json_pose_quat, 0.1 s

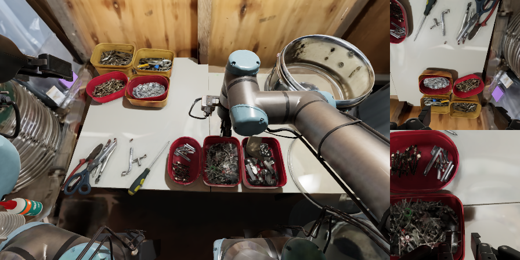R 400 -113 110, -7 1 -100, 99 -11 -7, 31. L 380 307 422, 48 -1 -88, 1 100 0, 87. Camera 74 10 762, 45 -3 -89, -2 -100 2
{"right": {"position": [0.400, -0.113, 0.110], "rotation": [0.026, -0.745, -0.666, 0.022], "gripper": 0.031}, "left": {"position": [0.380, 0.307, 0.422], "rotation": [0.249, 0.005, 0.968, -0.004], "gripper": 0.087}}

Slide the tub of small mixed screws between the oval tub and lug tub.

{"right": {"position": [0.400, -0.113, 0.145], "rotation": [0.024, -0.745, -0.666, 0.019], "gripper": 0.072}}
